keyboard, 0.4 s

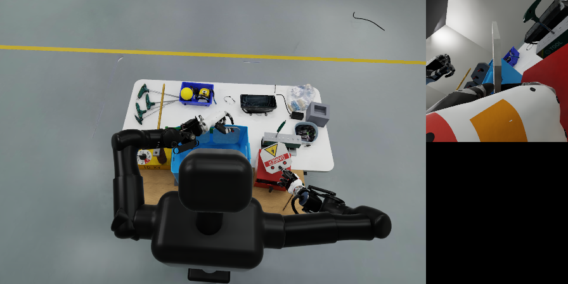R 326 1097 503, -43 -5 90, 46 85 27, 6, tips -40 134 182, -45 166 201, -47 126 145, -65 132 133, -87 137 128. L 103 972 642, 89 44 -9, 16 -12 98, 17, tips 36 111 196, 39 164 208, 41 119 149, 61 124 139, 84 127 136. Camera 1284, 1 87 50, 100 -2 0

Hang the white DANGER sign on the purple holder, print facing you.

R> a4 r20 w21 i4 q8 l12 x6 L> d12 f1 s5 e1 l2 z7
